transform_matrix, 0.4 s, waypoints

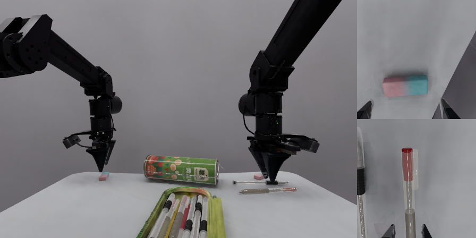R 423 -210 42, 0 -1 -100, -99 -13 0, 24. L 535 227 42, 7 -1 -100, 98 17 6, 60. Camera -28 -8 190, 100 2 -3, 2 -100 -1
right matrix: 0.126 -0.992 0.001 0.423 -0.992 -0.126 -0.009 -0.210 0.009 0.000 -1.000 0.042; gripper: 0.024
left matrix: -0.173 0.983 0.067 0.535 0.985 0.174 -0.008 0.227 -0.019 0.064 -0.998 0.042; gripper: 0.060

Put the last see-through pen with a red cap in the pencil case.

right matrix: 0.121 -0.993 0.001 0.423 -0.993 -0.121 -0.002 -0.208 0.002 -0.001 -1.000 0.008
left matrix: -0.173 0.983 0.066 0.535 0.985 0.173 -0.008 0.227 -0.019 0.064 -0.998 0.042
